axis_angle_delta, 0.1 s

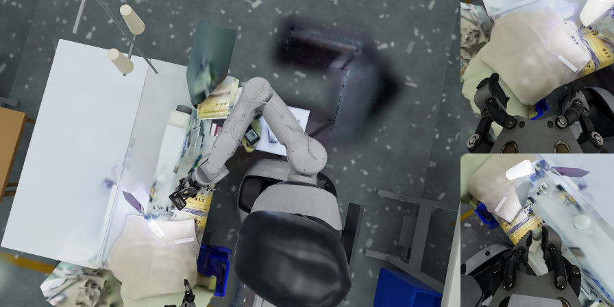R 424 13 263, 50 61 -61, 79 -61 4, 18. L 347 455 196, 74 -29 -60, -36 -93 1, 121. Camera 245 -157 1221, 1 -6 -100, -97 -24 0

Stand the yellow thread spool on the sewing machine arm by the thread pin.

right position: 1.5 0.0 0.7; rotation: 0.46 -0.28 -0.84 9.0; gripper: 0.0
